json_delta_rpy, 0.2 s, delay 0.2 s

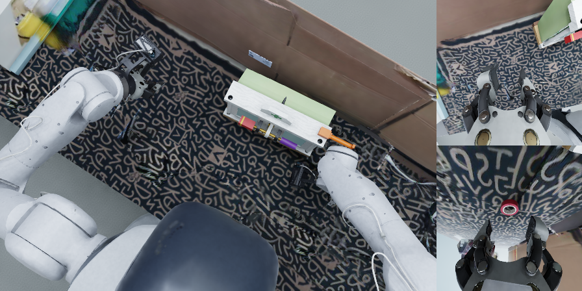R 441 -228 64, 6 -25 -97, 97 25 0, 75. L 399 347 217, 60 -16 -79, -26 -97 0, 40. Camera 185 14 1272, 14 9 -99, 53 -85 0

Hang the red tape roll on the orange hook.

{"right": {"position": {"x": 1.2, "y": -4.2, "z": -16.1}, "rotation": {"roll": -0.4, "pitch": -0.3, "yaw": -0.3}}, "left": {"grip": 0.34}}
